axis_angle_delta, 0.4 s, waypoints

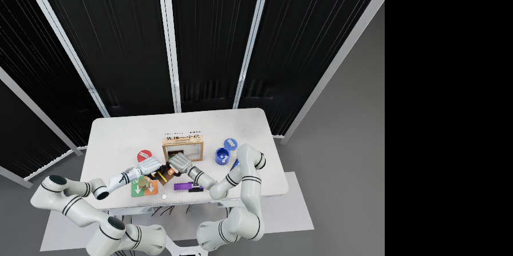R 326 47 165, -21 57 -79, 74 63 25, 25, tips -16 97 109, -32 120 134, -29 87 77, -41 86 60, -60 81 54. L 305 102 163, -41 -53 -74, 64 -75 18, 7, tips 14 97 103, 40 106 133, 36 84 80, 49 85 63, 64 81 53. Camera -121 -46 1233, 55 -2 -83, -6 -100 -1

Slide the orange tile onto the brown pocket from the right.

right position: -0.1 0.2 0.1; rotation: 0.95 0.28 0.12 0.6; gripper: 4.0; thumb: -0.1 -0.2 0.3; index: 0.0 0.5 0.1; little: 0.0 0.0 0.0
left position: 0.1 0.1 -0.1; rotation: 0.96 0.19 0.20 0.1; gripper: 0.0; thumb: 0.0 0.0 0.0; index: 0.0 0.0 0.0; little: 0.0 0.0 0.0
